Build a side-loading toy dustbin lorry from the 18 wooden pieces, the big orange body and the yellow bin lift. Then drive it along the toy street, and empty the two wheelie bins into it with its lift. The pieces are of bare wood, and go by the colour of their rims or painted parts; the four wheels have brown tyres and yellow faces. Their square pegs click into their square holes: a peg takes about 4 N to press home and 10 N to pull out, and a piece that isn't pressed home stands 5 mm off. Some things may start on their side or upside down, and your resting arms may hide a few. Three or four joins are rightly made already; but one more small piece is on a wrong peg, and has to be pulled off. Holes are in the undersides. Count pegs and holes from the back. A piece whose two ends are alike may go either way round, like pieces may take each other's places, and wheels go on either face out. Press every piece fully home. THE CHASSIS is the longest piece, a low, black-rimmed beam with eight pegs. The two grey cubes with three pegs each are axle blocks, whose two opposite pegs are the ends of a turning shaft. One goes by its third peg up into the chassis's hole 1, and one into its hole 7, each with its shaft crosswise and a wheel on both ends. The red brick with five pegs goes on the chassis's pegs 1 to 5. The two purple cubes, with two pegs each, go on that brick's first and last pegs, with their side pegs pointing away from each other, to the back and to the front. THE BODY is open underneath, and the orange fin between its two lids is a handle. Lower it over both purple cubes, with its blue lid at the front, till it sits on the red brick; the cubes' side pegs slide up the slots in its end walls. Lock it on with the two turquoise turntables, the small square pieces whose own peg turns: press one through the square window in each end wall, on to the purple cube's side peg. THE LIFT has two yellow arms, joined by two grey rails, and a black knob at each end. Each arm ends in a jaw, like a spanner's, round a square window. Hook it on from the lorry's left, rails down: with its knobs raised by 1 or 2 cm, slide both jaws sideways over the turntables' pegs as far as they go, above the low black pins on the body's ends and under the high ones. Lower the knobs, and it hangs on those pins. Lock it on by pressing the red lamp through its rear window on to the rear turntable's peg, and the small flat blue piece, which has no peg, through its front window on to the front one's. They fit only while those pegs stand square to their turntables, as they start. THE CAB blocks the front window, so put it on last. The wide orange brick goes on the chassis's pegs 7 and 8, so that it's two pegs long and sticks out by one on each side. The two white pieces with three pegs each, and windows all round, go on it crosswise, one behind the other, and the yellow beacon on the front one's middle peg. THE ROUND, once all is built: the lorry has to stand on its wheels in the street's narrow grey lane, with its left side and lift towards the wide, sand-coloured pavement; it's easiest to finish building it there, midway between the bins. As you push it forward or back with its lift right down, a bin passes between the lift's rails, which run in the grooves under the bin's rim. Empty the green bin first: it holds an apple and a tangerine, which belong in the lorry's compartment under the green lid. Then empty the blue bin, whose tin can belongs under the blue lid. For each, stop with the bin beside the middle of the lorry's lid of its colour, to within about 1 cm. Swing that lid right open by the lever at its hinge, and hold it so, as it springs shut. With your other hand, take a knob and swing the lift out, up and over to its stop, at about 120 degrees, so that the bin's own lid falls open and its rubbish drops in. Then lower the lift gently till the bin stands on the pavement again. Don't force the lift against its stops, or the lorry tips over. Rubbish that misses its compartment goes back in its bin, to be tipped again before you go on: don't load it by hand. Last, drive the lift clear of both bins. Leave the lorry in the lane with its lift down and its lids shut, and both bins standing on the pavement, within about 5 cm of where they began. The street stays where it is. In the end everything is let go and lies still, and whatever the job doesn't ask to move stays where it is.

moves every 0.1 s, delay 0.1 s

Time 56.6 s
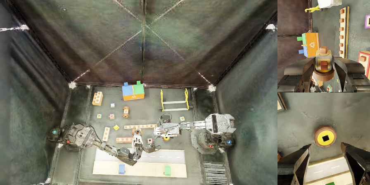C564 R546795305520598498597480488054 L496770309515552584493416553031

L498501501508493482490
L499500501508494482490
L498500501509494483490
L499499501509494482490
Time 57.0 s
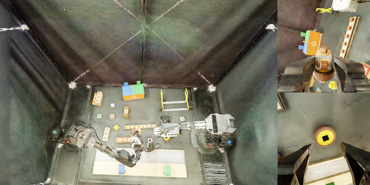C564 R546795305520598499597479488054 L497770310517542589467417545031

L499499500508495481490
L499499499507496481490
L499498500507497481490
L499499499507498481490
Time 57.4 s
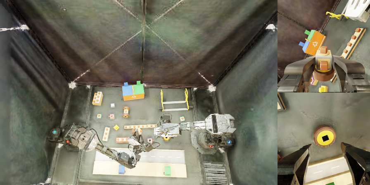C564 R546795305521598499597479488054 L497770310519532593444426537031

L499499500507498481490
L499499499507498480490
L499500499507499481490
L498498500507499482490
